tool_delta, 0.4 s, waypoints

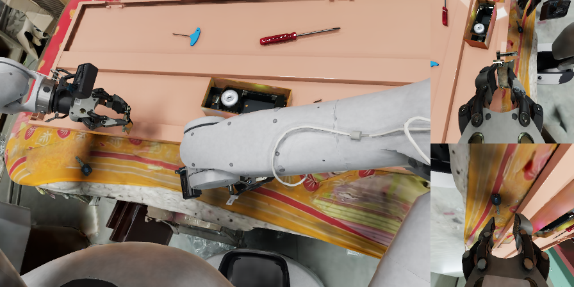R -125 645 178, 1 99 15, -15 -14 98, 39. L -385 535 299, 76 64 -9, -11 0 -99, 22. Camera 732, -27 90 35, 96 29 0

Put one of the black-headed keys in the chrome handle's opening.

R506480514501499495501 L500500500500500500478
